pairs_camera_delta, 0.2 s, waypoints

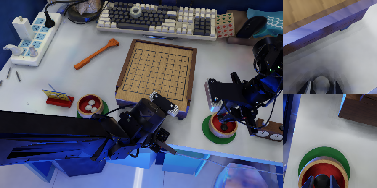R 209 57 613, -41 53 74, -3 -82 57, 17. L 44 101 656, 41 4 91, 77 52 -38, 25. Camera 605, 0 -58 -82

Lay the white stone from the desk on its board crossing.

R: grip=-17 | L: position x=+0 y=+0 z=+2 rotation rx=+0.1 ry=+0.2 rz=+0.4 grip=-25
